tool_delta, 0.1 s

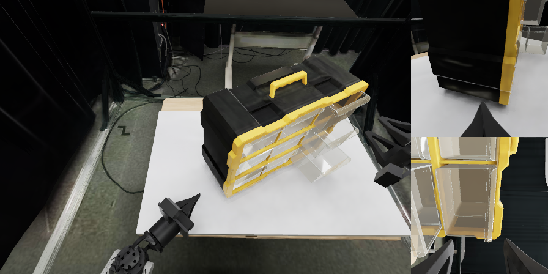R 391 364 293, -45 3 89, -2 -100 2, 49. L -27 547 199, 67 9 74, 74 -1 -67, 0. Camera 640, -1 80 60, 100 1 0

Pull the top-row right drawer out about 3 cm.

R501503497497501501501 L500500500
